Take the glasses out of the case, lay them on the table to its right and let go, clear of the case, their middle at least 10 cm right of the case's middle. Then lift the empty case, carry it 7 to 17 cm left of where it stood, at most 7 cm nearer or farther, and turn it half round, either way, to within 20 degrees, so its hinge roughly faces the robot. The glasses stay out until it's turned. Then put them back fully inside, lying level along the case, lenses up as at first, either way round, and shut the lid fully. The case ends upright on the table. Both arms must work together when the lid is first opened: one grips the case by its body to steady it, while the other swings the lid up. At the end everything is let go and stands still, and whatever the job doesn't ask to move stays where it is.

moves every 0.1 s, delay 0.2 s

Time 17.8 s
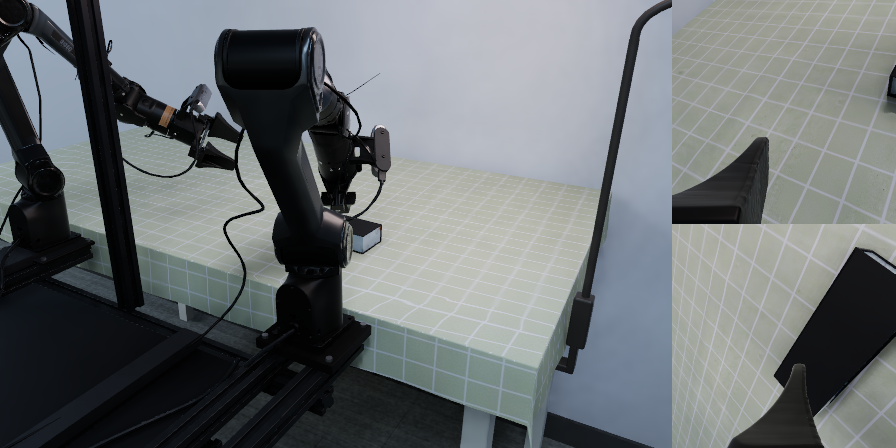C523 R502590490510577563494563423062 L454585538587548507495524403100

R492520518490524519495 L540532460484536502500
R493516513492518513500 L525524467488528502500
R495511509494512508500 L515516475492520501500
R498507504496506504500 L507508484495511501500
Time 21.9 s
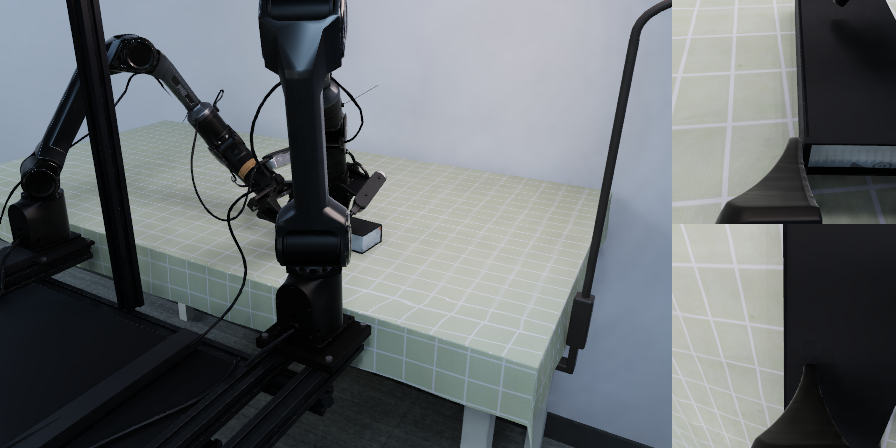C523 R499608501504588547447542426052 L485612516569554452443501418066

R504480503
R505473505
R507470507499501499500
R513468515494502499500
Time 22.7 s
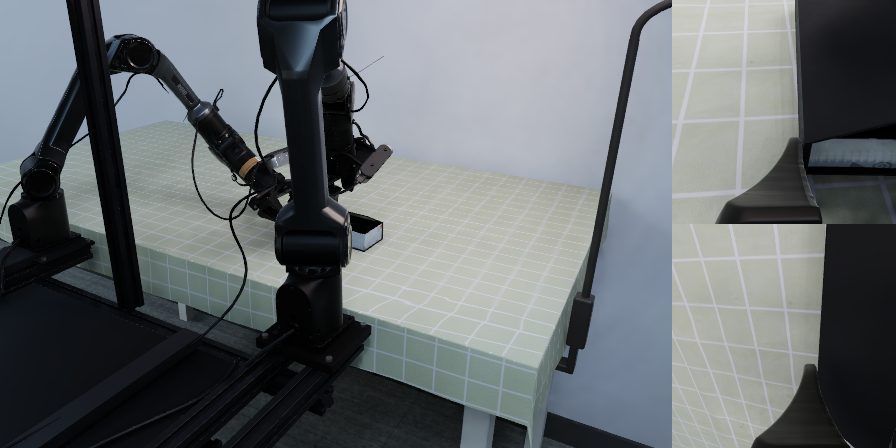C523 R503595508505592538445534424052 L485612518570554454445501417066

R525499527485503499500 L499500494
R519502516488503499500 L499500495
R514502510492502500500 L499500496
R504495497496502500495 L499500497
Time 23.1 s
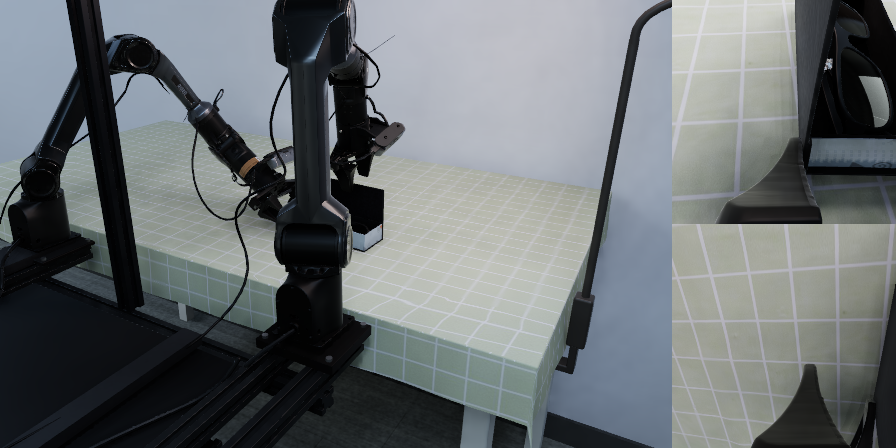C523 R510594519507597524444524421052 L485612517570554453444501417066

R497488489498501501495
R481488472496501503490 L496498503500500500520
R466490458495500506490 L494497506500499500520
R463512459493500508490 L479488518500498500512
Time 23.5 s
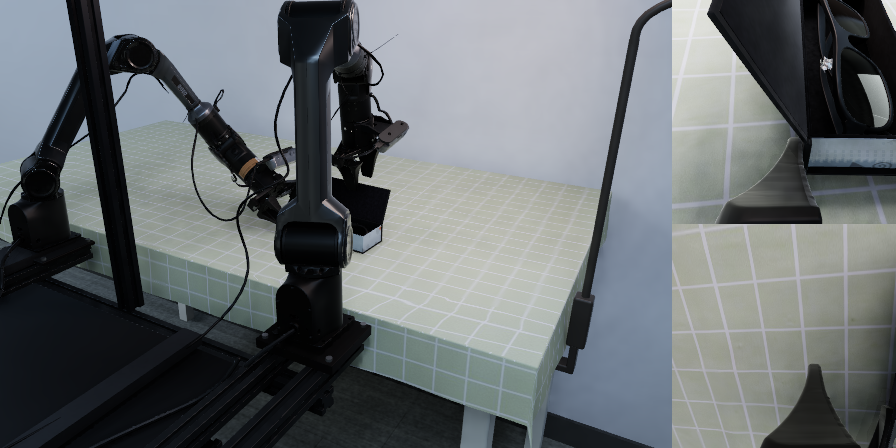C523 R510593518507597522443522421046 L485612516569554452443501418070

R466532468492501509492 L466479530500496500500
R477536482493501507495 L452472543499491498500
R486531494496501505500 L445471548497487498500
R493518500498501503500 L452476540497487497500
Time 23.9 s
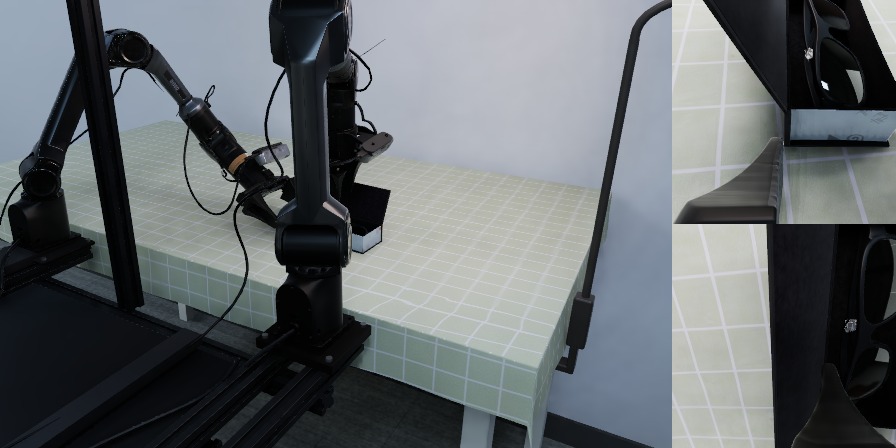C523 R499599506499599513443510419033 L475608521570553452444499417085

R496508501 L462481531498489497500
R497501500 L479489518500493498500
R498500499 L490493510500496499500
R498500499 L497496507
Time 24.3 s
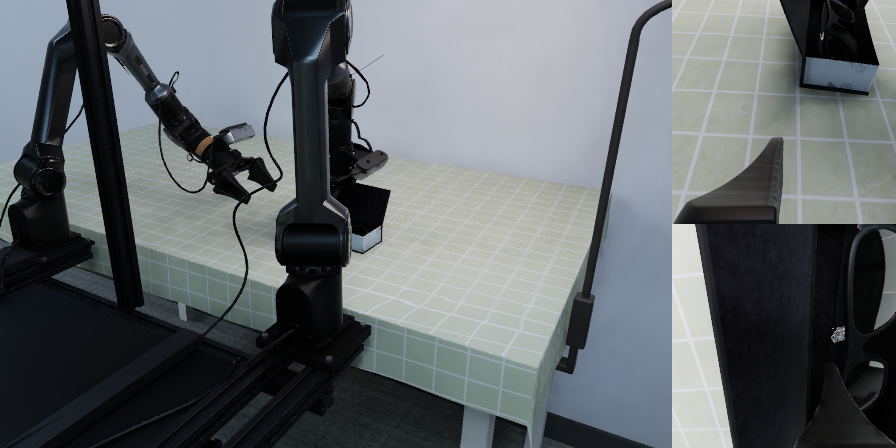C523 R498604506498599511442508419033 L462602531576550459454497411085

R498500499 L498497506
L499497506
L499497506
L499498505
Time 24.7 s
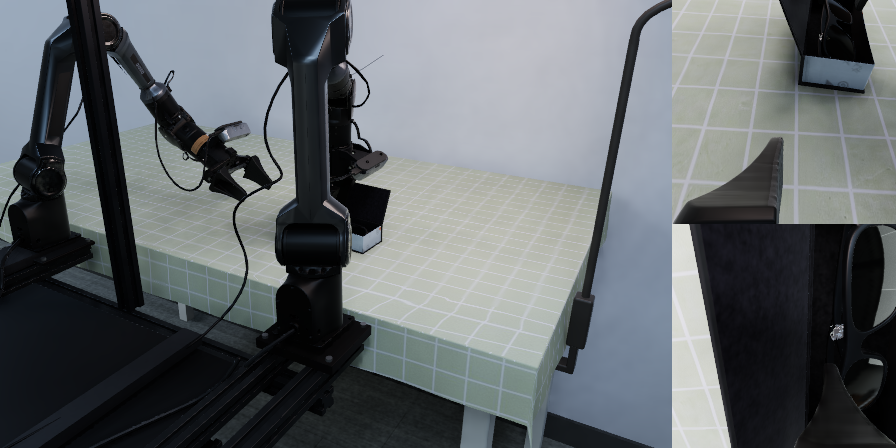C523 R498604506497599511442508419033 L461602531577549459454497411085

L499499504
L500500503
L500500502
hold
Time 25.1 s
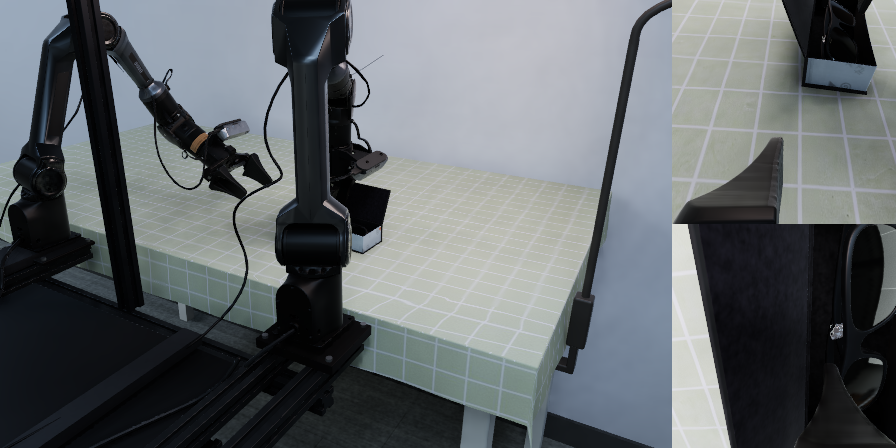C523 R498604506497599511441508419033 L461601532577549460455498411085

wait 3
R501504498 L490496505500497499500
R502509497498500501500 L480491510500494498500
R502515497 L458481515499487495500
R502520499 L442472518498482492500
R503520501501501499500 L437469513498479489500
